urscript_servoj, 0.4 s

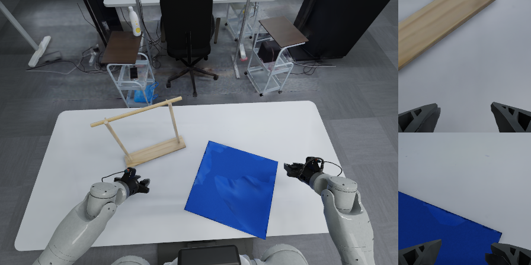R joints -135 -38 142 -122 76 59 3, 365 -409 181, 67 17 -72, 6 -98 -18, 38. L joints 139 -15 -134 -136 -100 55 23, 349 246 175, 49 -27 -83, -39 -92 7, 39. Camera 102 16 1033, 47 -3 -88, -6 -100 0
servoj([-2.3600, -0.6599, 2.4720, -2.1215, 1.3300, 1.0234, 0.0456]) # right
rq_move(131) # right
servoj([2.4288, -0.2586, -2.3365, -2.3810, -1.7533, 0.9595, 0.3990]) # left
rq_move(129) # left

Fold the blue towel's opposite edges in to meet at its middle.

servoj([-2.4063, -0.5688, 2.4619, -2.0921, 1.5225, 1.0222, -0.1234]) # right
rq_move(132) # right
servoj([2.4928, -0.0075, -2.3490, -2.3232, -1.9795, 0.8508, 0.5375]) # left
rq_move(132) # left
